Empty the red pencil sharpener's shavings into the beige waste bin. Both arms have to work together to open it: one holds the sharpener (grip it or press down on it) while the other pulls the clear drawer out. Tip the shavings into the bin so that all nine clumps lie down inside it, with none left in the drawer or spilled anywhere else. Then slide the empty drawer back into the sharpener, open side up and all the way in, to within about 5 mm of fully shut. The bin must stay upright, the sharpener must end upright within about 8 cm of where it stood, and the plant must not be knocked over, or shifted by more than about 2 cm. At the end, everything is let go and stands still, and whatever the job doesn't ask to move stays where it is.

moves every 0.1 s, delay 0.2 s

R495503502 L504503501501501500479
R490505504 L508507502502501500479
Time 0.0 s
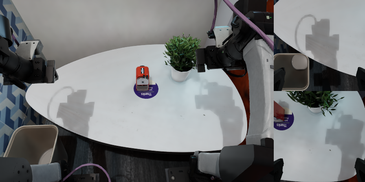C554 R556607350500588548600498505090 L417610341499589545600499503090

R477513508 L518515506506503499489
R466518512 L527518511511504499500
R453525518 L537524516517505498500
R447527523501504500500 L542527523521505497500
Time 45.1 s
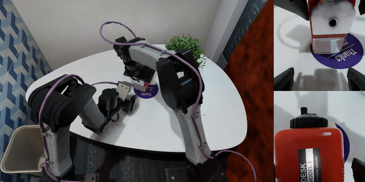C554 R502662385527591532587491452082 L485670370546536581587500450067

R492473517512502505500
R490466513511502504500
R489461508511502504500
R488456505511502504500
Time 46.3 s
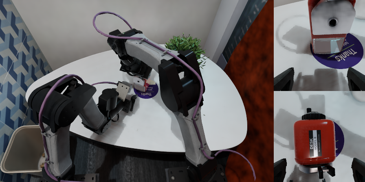C554 R499651382527591532587491452082 L485670370546536581587500450067

R493475512511502505500
R493475513511502505500
R493475513511502505500
R493478511510502505500
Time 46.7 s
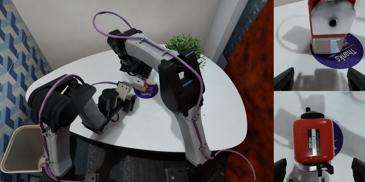C554 R499650382527590533587491452082 L485670370546536581587500450067

R495484509508501504500
R496492506505501502500
R498500504
R499503502
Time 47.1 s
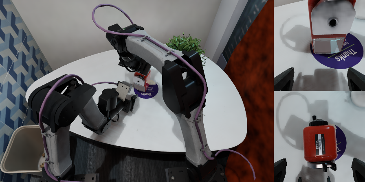C554 R498644384524588540587499450082 L485670370546536581587500450067

R499504501
R500504500
R500504500
R500505499
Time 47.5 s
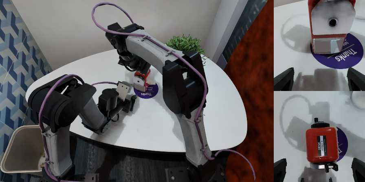C554 R497644385524588541586500450082 L485670370546536581587500450067

R500505499
R500505500
R500504500
R500504499
R500504499
R500504500
R500504500
R500503500
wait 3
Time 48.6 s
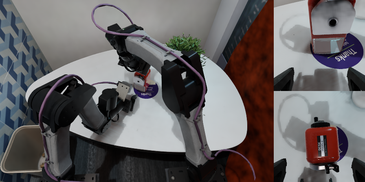C554 R497645385525588540586499450082 L485670370546536581587500450067

hold
hold
hold
hold
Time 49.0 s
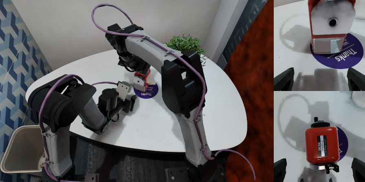C554 R497645385525588540586499450082 L485670370546536581587500450067

done
